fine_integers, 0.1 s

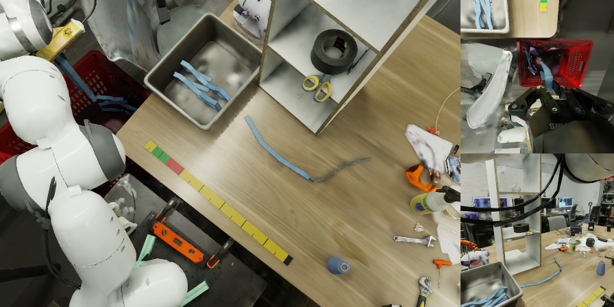R 322 660 310, -2 2 -100, -100 -3 2, 19. Camera 224 -94 1320, 19 15 -97, 64 -77 1
32166,65977,30956,22523,-21861,-491,1914

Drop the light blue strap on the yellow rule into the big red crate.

34281,68301,30133,22116,-22236,55,40
